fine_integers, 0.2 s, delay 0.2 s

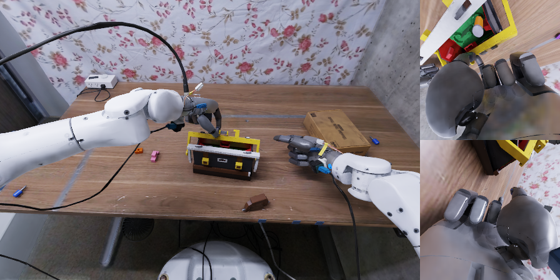R 527 -193 105, 42 88 -22, -53 43 73, 26, tips -40 -143 235, -39 -178 235, -13 -138 139, 5 -143 129, 24 -149 124. L 522 3 132, -14 -29 -94, 99 -2 -14, 0, tips -48 162 217, -48 168 218, -25 148 130, -6 153 123, 13 163 111. Camera 39 18 617, 69 2 -73, 1 -100 -1
52719,-19294,10487,-2832,20135,13543,2592,-3971,-14314,23490,-3882,-17795,23517,-1279,-13848,13920,492,-14344,12937,2405,-14889,12399,52178,335,13232,21169,21210,-4771,0,-4774,16249,21745,-4820,16811,21804,-2481,14762,12998,-585,15256,12251,1258,16302,11105

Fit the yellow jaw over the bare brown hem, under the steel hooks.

52727,-19271,10479,-2838,20141,13545,2800,-3966,-14343,23482,-3882,-17794,23516,-1280,-13851,13916,488,-14352,12928,2403,-14893,12395,51928,-126,13126,21134,21287,-4703,0,-4824,16172,21799,-4840,16864,21832,-2481,14762,12998,-586,15256,12251,1258,16302,11105
